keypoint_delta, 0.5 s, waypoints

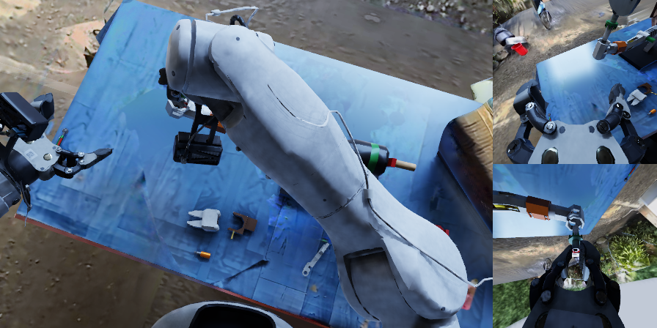R -102 576 322, -30 88 36, -95 -31 -2, 13. L -278 619 272, 58 32 75, 76 13 -64, 120. Camera 857, 0 95 31, 100 0 0

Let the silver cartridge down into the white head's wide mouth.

R498513499486496500511504500 L500500500503501497496499503
